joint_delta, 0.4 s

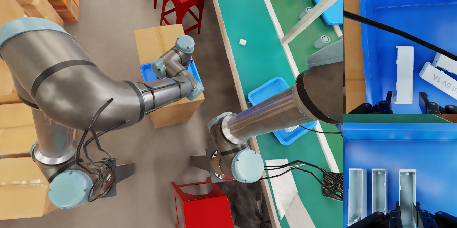R joints 14 -82 125 -133 -90 -10, 237 -702 55, 0 1 -100, 92 40 0, 23. L joints 36 -54 97 -132 -90 32, 482 -131 -17, 0 1 -100, 100 7 0, 46. Camera 68 -3 764, 27 -9 -96, -11 -99 6

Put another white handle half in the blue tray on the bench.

R490534519447500490477 L500528507466500499499
